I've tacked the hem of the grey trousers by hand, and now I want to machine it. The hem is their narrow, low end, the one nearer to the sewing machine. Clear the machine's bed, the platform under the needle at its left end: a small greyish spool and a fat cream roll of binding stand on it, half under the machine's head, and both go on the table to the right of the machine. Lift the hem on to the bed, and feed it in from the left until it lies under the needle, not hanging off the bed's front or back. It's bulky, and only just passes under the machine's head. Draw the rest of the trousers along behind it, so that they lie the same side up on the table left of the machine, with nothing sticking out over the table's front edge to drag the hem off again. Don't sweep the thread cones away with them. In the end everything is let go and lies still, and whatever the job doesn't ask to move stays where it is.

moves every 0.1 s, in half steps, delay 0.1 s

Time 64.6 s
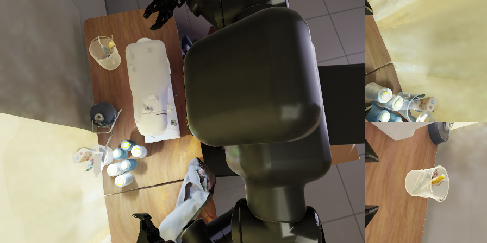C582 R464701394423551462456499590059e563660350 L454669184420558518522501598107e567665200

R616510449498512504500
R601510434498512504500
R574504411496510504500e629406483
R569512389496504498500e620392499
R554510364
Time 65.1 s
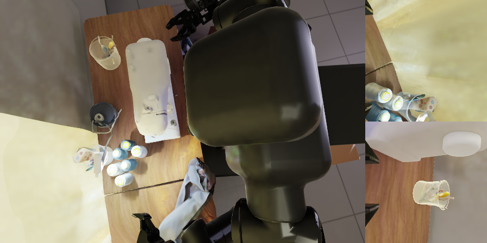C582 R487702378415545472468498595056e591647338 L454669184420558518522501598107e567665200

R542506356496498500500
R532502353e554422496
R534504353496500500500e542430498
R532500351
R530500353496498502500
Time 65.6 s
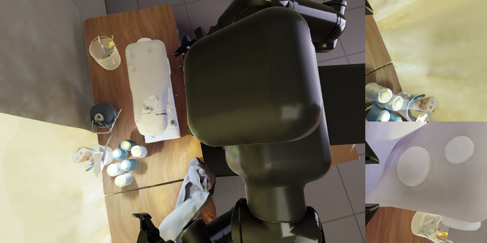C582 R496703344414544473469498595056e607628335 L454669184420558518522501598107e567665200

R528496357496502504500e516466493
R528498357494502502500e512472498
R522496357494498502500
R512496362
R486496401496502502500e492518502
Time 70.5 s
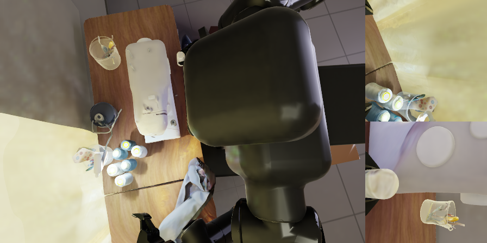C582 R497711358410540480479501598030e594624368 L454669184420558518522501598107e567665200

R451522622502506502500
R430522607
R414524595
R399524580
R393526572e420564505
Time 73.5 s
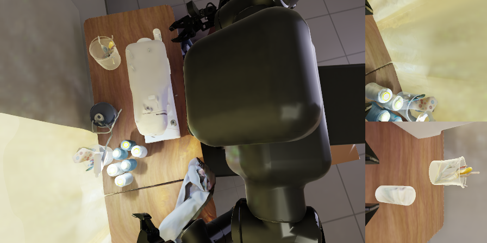C582 R488720390411542482480499598055e583634373 L454669184420558518522501598107e567665200

R533476369498490500500e558470464
R525474369498492500500
R525476367498490500500
R528478363498488498500
R528478363498488498500
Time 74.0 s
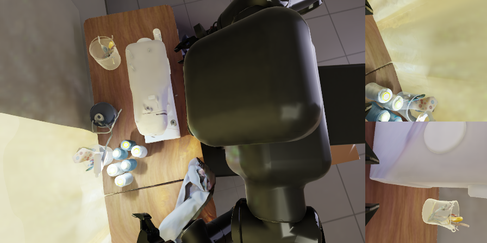C582 R495714357413542474471499596055e595627366 L454669184420558518522501598107e567665200

R528476365498490500500e538486452
R528476365498490500500e536490447
R524476367498492500500
R524474365498490500500
R526474363496490498500
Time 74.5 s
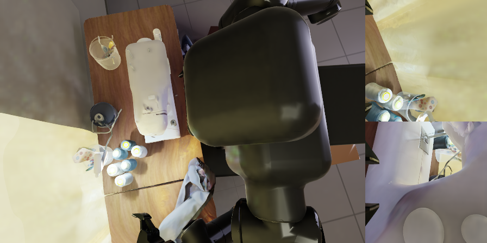C582 R502708322416542465461498592055e603623356 L454669184420558518522501598107e567665200

R524476365496490498500
R517476369498490500500e505506482
R511476372498492500500e498514488
R488482401498492500500
R465488434
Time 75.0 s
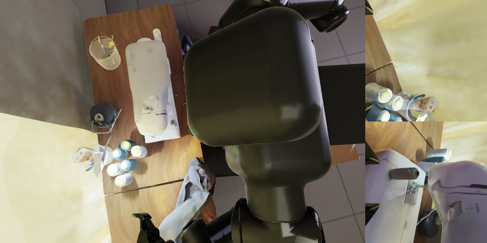C582 R506703289420543458453499588055e605624349 L454669184420558518522501598107e567665200

R469492471
R488494492e489512514
Re491504518
hold
hold
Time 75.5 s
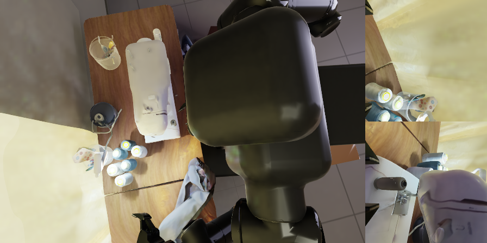C582 R502702283420543457453500588055e603629348 L454669184420558518522501598107e567665200

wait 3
R480506489
R459512480
R451508476e468548503
R455508478e464546511
R461506476
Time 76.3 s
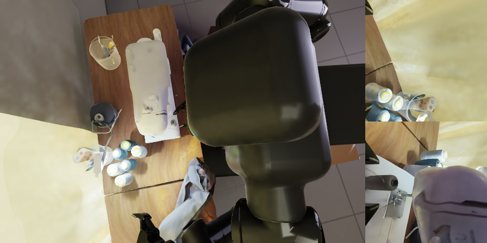C582 R495704280420543458453500588055e600635347 L454669184420558518522501598107e567665200

R463504478
R479502487e480522503
R492500496e488510511
hold
hold
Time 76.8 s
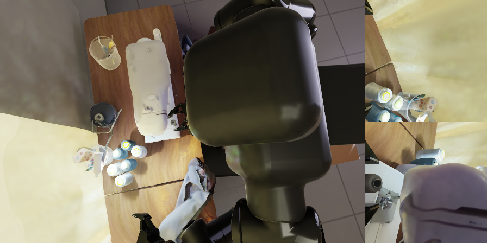C582 R489705276420542457453500588055e595641347 L454669184420558518522501598107e567665200

hold
hold
R502502500500500500460
R502502500500500500460
R500500500500500500467
R500498500500500500486
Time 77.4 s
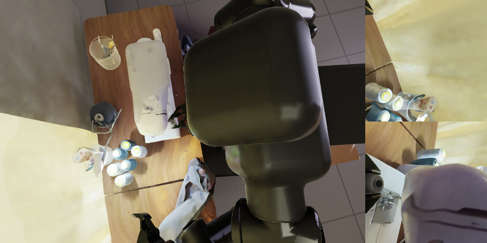C582 R489705277420543457453500588024e595641347 L454669184420558518522501598107e567665200

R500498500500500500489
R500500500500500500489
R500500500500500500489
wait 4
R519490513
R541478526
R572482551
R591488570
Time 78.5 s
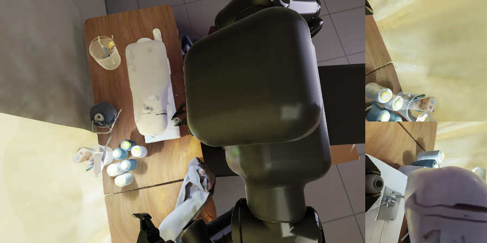C582 R495702280420542457453500588022e597635351 L454669184420558518522501598107e567665200

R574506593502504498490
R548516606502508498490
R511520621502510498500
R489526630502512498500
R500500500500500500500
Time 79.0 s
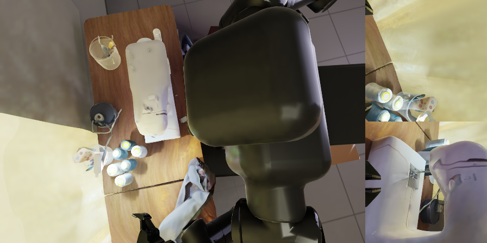C582 R506703305417542462459502591011e600621363 L454669184420558518522501598107e567665200

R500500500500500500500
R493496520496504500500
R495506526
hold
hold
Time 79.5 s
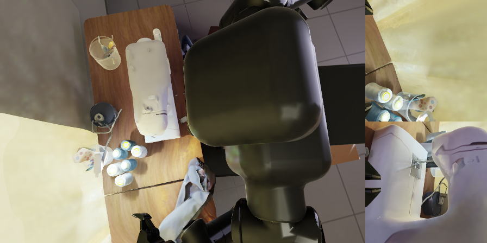C582 R506703308417542463460502592011e599621365 L454669184420558518522501598107e567665200

hold
R503520482498498506540
R508538462496496510540
R513564434493496516529
R513578416493494520511
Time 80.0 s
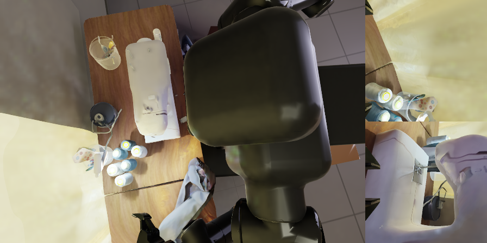C582 R507708303416537461458501591045e598627361 L454669184420558518522501598107e567665200

R511574424493494516500
R506556442494496512500
R501530470498498506500
R498510490
hold
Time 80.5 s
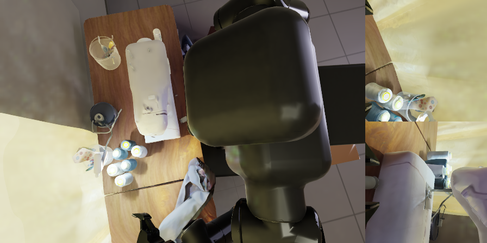C582 R510722290414526456454499589051e591645348 L454669184420558518522501598107e567665200

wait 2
R494512496498500502500
R490526494498500504500
R486532493498500504500
R486532491498500504500e456538494
R486530491498500504500e452538496
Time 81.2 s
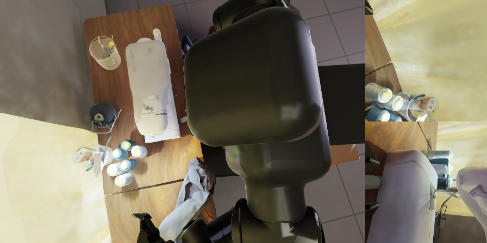C582 R508727289413523456455500589051e587649345 L454669184420558518522501598107e567665200

R488530490498496504500
R492518496
R496506496
hold
hold
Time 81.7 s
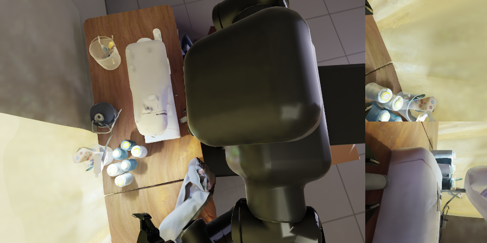C582 R506731288413521455454499589051e580655344 L454669184420558518522501598107e567665200

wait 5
R500500500500500500460
R500500500500500500460
R500500500500500500469
R500500500500500500488
R500500500500500500488
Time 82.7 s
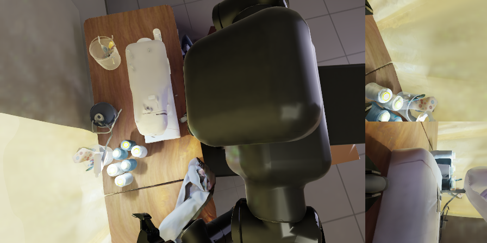C582 R506731288413521455454500589022e580654344 L454669184420558518522501598107e567665200

R500500500500500500488
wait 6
R506476504
R512454510
R512454543500506490490
R507464570501508480490
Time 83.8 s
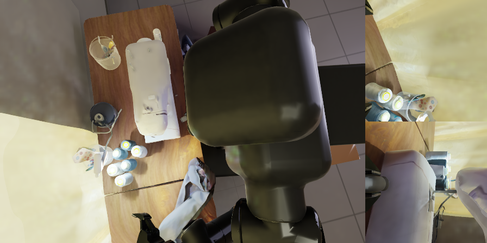C582 R507726289413522456455501589022e584649349 L454669184420558518522501598107e567665200

R506472602503512470490
R505478626504514462490
R502480634504514458490
R500480634504514458490
R495484630504516458490
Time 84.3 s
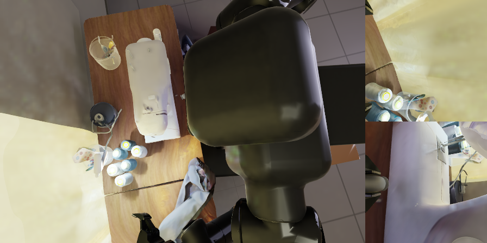C582 R507721319420551468469512594022e590627370 L454669184420558518522501598107e567665200

R491490630504516458490e467406577
R485490629504514458490e455410568
R482492633504514456490
R479494631504514456490
R479494631506514456490
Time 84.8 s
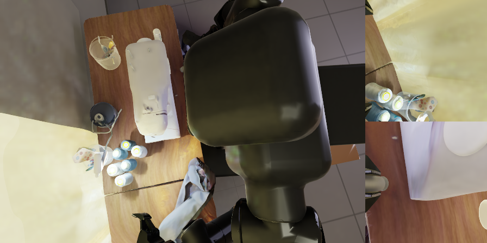C582 R505720354444580481492518598022e579606390 L454669184420558518522501598107e567665200

R471494613506514456490
R462494597506514456490e437490527
R449496564504514458490e419510527
R434496537504516462490
R429500511504514460490
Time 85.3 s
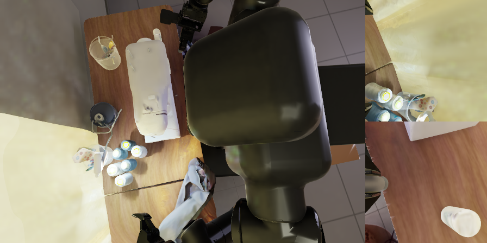C582 R500721377481598489516514598022e559599398 L454669184420558518522501598107e567665200

R428502499504514458490
R430504493504512460490
R438510495504512460490
R462516498503508472490
R480522503505502486490
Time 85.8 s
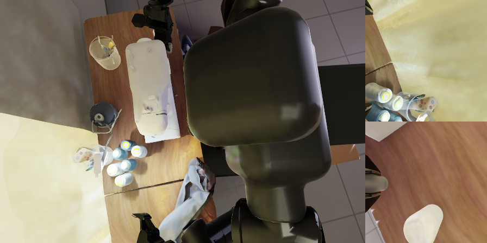C582 R483722376515598491533503594022e520600398 L454669184420558518522501598107e567665200

R502528502502500490490
R500528498
R502518498
R504506498
hold
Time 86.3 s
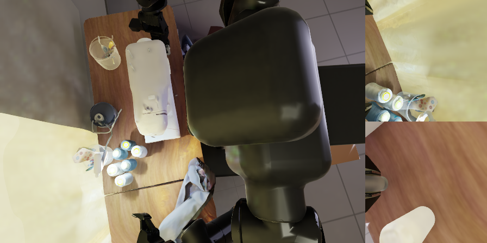C582 R482727377521598493533500594022e510601394 L454669184420558518522501598107e567665200

hold
hold
R500502498498502500528 L516526511496504490500
R500502498498502500528 L529552521491508480500
R500500500500500500521 L549586536487514467500
R500500498500500500506 L560606547484518459500
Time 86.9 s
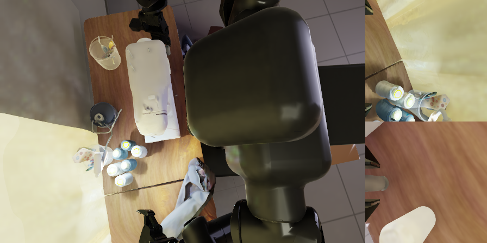C582 R482728377521597492534500594046e510601395 L458676187427566518526503597107e569663196

R500478498 L568618551482520455500
R500458498 L568618555484520457500
R498444498 L568618555484520457500
R496440498 L568618553482520455500
R510438500 L564614551482520455500
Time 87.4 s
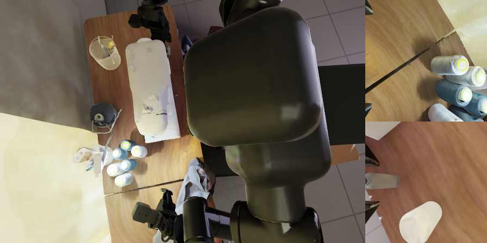C582 R484719377522597493534499594048e517599397 L475706198460591514542505591107e570659184

R524436501 L564614557484520455500
R526448501 L562606557488518459500e470530555
R520458499 L552590550489516468500e474522543
R510478498 L525544523495508484500
R498492498 L506512508
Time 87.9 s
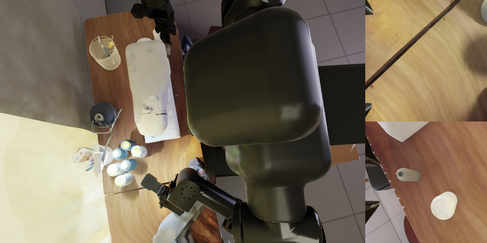C582 R490707378522597493534499594048e533599401 L488729208491599505554500584107e562664191

R496496498
hold
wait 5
L500518500
L500538500
L508546500
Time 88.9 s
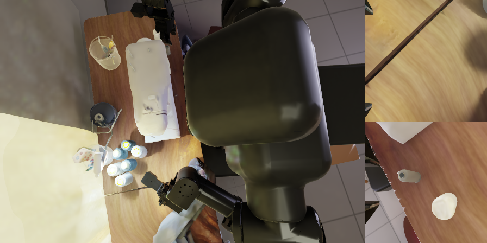C582 R490706378521597492534500594048e534599401 L488732209492600505556501583107e563664193

L512544498e526504549
L524530499e532498537
L540516498
L544506500
L544500504
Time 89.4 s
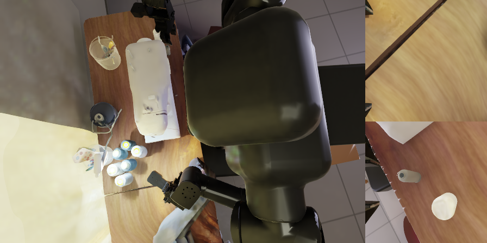C582 R490706378521597492534500594048e534599401 L493740208492600504555501583107e570664201

L546500504
L548500504
L546500504
L544500504
L526500501
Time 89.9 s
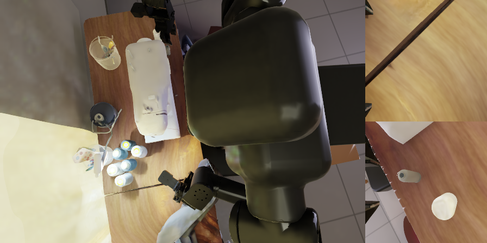C582 R490706378521597492534500594048e534599401 L504740209492600504555501583107e580660202

L512500500
hold
hold
hold
hold
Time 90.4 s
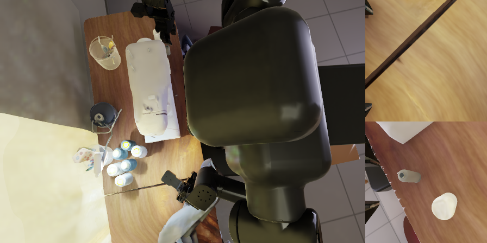C582 R490706378521597492534500594048e534599401 L506740209493600505555500583107e583659202

hold
hold
hold
L496470502
L492442502
L488420502500502504500
